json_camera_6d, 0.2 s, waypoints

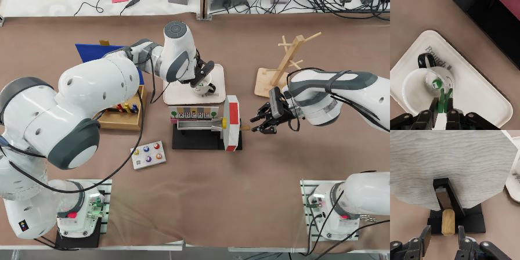R 248 -22 973, -66 34 66, 2 -88 48, 40. L -8 -228 1034, 16 21 96, -68 74 -5, 14. Camera 1046, -1 -32 -95
{"right": {"position": [0.248, -0.022, 0.973], "rotation": [-0.747, -0.334, -0.575, 0.023, -0.877, 0.479], "gripper": 0.040}, "left": {"position": [-0.008, -0.228, 1.034], "rotation": [0.720, 0.643, -0.261, -0.676, 0.735, -0.053], "gripper": 0.014}}

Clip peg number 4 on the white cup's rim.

{"right": {"position": [0.233, -0.014, 0.992], "rotation": [-0.746, -0.337, -0.574, 0.021, -0.874, 0.486], "gripper": 0.040}, "left": {"position": [-0.008, -0.228, 1.034], "rotation": [0.720, 0.643, -0.261, -0.676, 0.735, -0.055], "gripper": 0.000}}
